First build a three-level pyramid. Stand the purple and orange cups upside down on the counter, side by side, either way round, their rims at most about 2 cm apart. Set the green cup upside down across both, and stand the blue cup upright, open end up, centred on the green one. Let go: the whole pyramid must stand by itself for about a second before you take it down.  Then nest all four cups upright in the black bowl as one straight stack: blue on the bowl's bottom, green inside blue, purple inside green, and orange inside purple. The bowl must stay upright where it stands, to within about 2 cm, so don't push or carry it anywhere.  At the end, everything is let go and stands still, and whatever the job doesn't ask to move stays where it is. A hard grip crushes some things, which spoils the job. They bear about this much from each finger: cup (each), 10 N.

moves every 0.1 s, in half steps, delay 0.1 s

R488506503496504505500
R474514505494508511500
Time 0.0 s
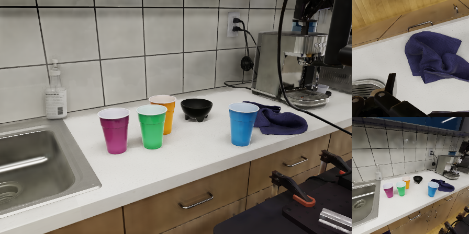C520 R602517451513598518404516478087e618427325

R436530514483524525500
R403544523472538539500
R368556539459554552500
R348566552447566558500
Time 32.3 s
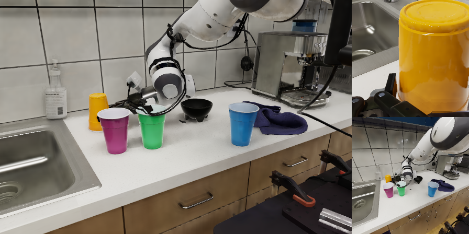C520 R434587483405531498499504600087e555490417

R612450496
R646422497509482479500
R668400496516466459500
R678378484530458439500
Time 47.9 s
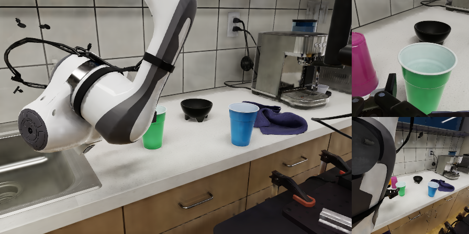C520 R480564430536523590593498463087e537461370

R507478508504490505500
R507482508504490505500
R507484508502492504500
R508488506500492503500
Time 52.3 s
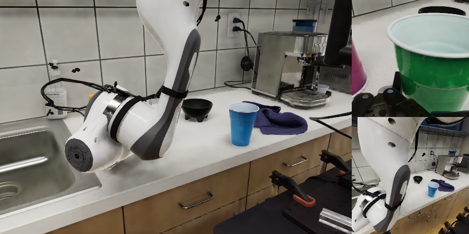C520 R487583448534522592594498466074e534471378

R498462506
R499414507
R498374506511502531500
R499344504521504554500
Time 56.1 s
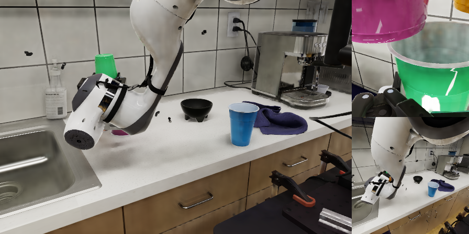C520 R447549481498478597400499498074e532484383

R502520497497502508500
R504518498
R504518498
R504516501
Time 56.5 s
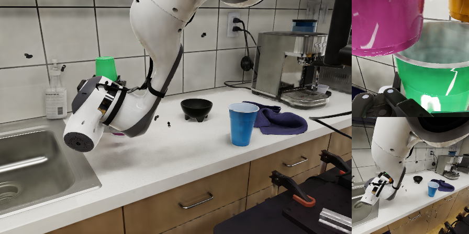C520 R447551480499478598400496498074e531485383

R504514501
R504512501
R503510500
R503508500
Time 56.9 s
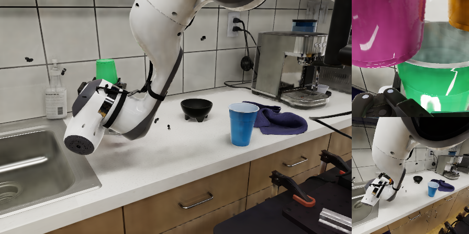C520 R447553480499478598400496498074e531487384

R503508500
R504508498500502500512
R504506498500502500512
R504506498497502500510
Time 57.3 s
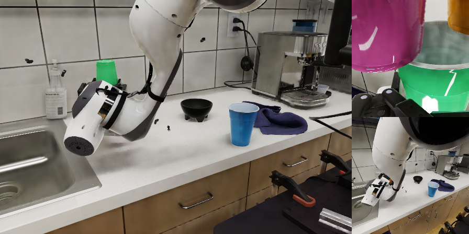C520 R447554480499478598400496498081e531487384

R504504498
hold
hold
hold
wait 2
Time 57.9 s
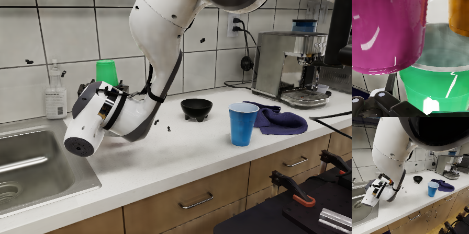C520 R447554480500479598400496499086e531488384

hold
hold
hold
hold
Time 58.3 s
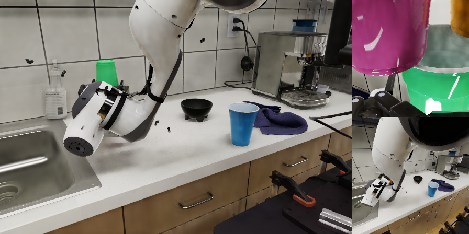C520 R448554480500479598400495499086e531487383

R497498498
R497498498
R496494479
R498488460
R502478423
R508468389497500498500
R541466375481506460500
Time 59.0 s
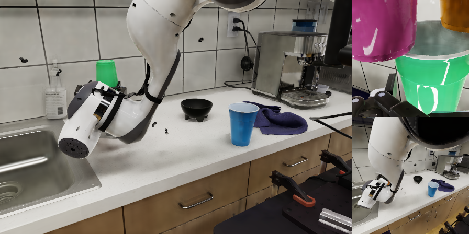C520 R446554475500480598400495499086e531485381

R572468371465510422500
R610466385457508386500
R633464398454504368500
R653470411451496358500
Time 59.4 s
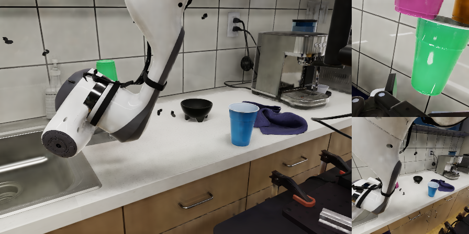C520 R452553456502496600405530504086e534471375

R665480418452492354500
R675488426453488352500
R678492431456484352500
R681496440457482353500
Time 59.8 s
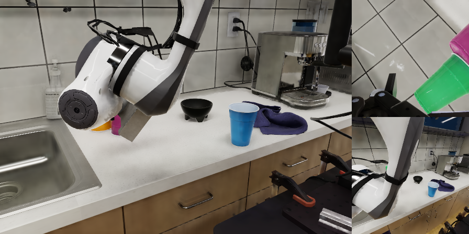C520 R472552444507518598449585489086e546450371

R681498446458482356500
R683502457459484357500
R682504465458484358500
R684508476459484361500
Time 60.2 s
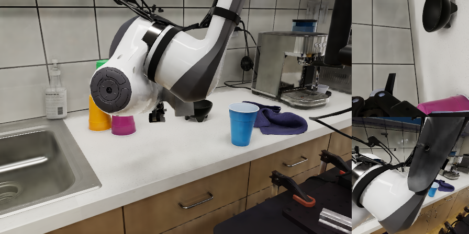C520 R498553435520529594519593467086e556439369

R683510483457486363500
R685512497456488367500
R683512506455492369500
R665512519463494388500
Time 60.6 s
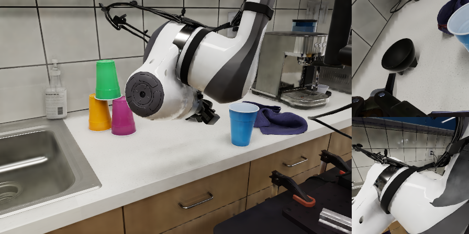C520 R524558432536531588573549453086e562435369

R644510526467494406500
R600506527480496438500
R566502523490498464500
R531496519498496483500
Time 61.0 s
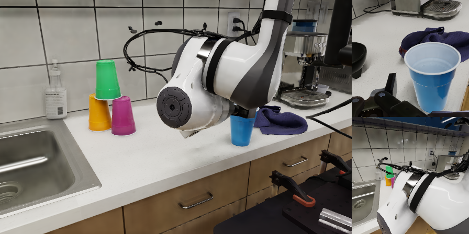C520 R545561434547527584586505450086e563435372

R512492514500496490500
R502492514502494494500
R499490514502494494500
R499490514504496495500
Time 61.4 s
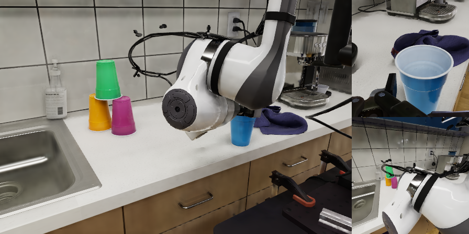C520 R547562435549526583586501449086e563435372

R499490514504496495500
R500492513502496497500
R500494510
R502496507
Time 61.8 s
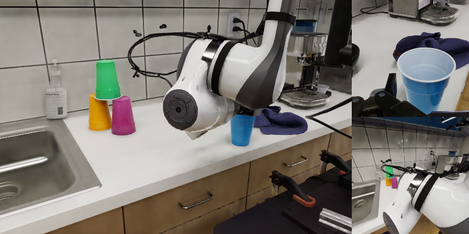C520 R547561436548525584587501450086e563435372

R500498503
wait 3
R500512503
R504524505
R506550512
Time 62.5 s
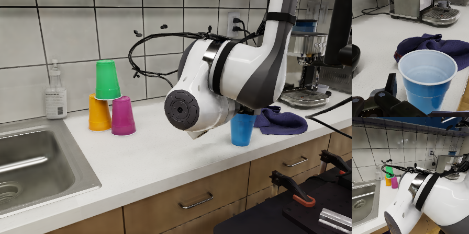C520 R547561437547524585587500451086e563435373

R509576517
R516596528
R516610538
R520606549499504504500
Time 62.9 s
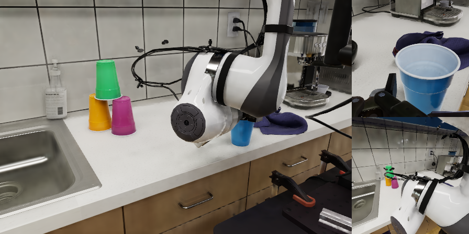C520 R550567439546523586588498453086e559439376

R523598558499504504500
R523580558498504506500
R523566556499504507500
R515548542498504509500
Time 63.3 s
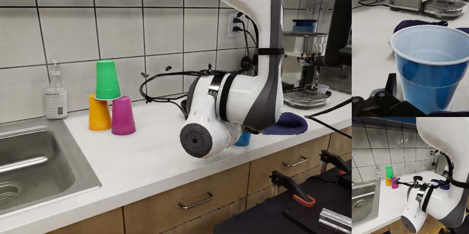C520 R554578447547522586588497452086e553447383

R508538529498504509500
R501528516498502509488
R495524506499502507488
R495522504498502506490
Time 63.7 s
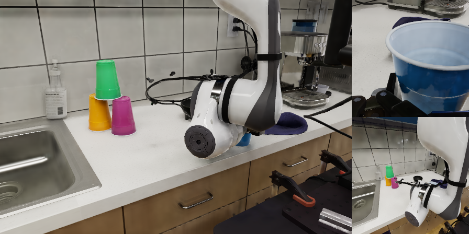C520 R557581452547522585588498452080e552450387

R496522502498502506500
R496490502498502506500
R496458502498502506500
R466430511498502506500
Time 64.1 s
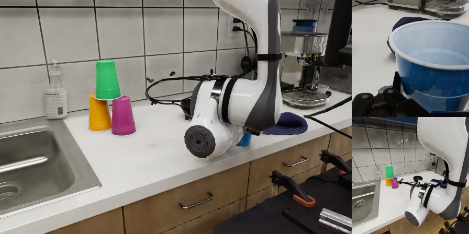C520 R556580452547522585588498452075e553449386

R438406518498500506500
R404386526499496504500
R377378528499492504500
R363376530499488502500
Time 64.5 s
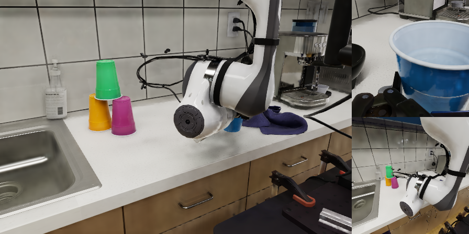C520 R547568457544521587589500455075e558443383

R357376531500484500500
R354378531501480498500
R353380533504478498500
R351380536504474498500
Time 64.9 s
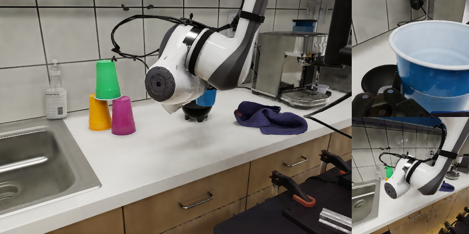C520 R526549464536520591593500463075e564436378

R351382538507472498500
R348384539505472496500
R346388538505472496500
R342392537502474497500
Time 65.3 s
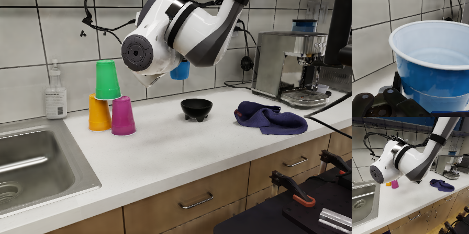C520 R502527471522514597597499478075e566434376

R338394536501474498500
R328408536496474499500
R321422535490476500500
R309466531483476502500
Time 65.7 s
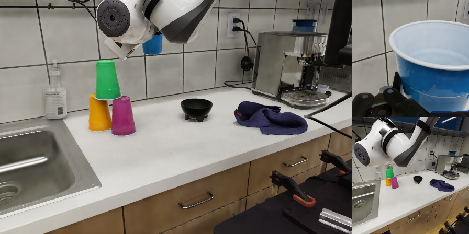C520 R483511476512512599599497489075e566434376

R301506528479476504500
R323554522479484507500
R347584518479492507500
R391588514484498505500
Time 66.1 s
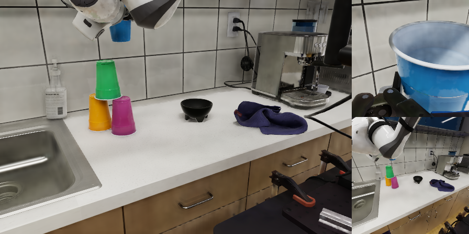C520 R459506479500518598600498501075e560439379

R421576510486500505500
R449552506489502504500
R466532501490502503500
R474522498492502504500
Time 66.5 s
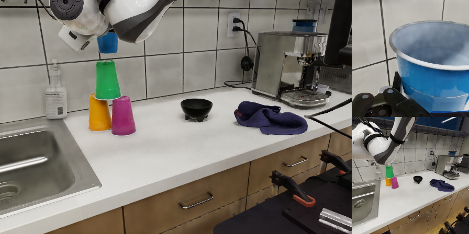C520 R450514481499521598600498502075e552447383

R479518494492500504500
R481520492492500504500
R482524491490500503500
R483520492493500502500
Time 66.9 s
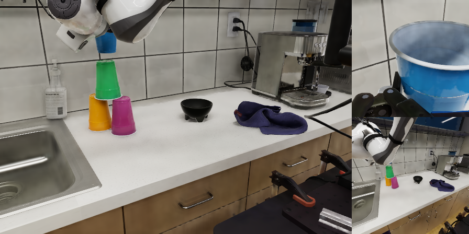C520 R449515481499522597600499501075e551448383

R486514495
R491508498
R496504502
hold
